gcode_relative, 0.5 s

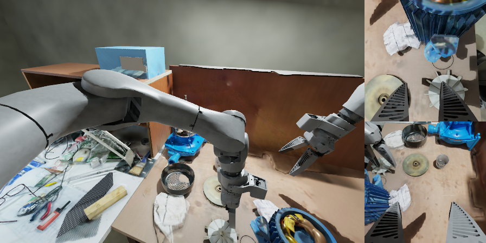R 492 -421 203, 11 40 -91, 96 -27 0, 119. L 354 -175 75, 0 -18 -98, -94 33 -7, 79. Base. Camera 45 22 651, 87 -1 -50, -1 -100 0

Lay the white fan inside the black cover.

T1 G91 G1 X0.0 Y0.0 Z0.0 A0.0 B0.0 C0.0 S120.0
T2 G91 G1 X-47.5 Y46.3 Z-7.9 A10.6 B0.2 C-10.6 S79.8
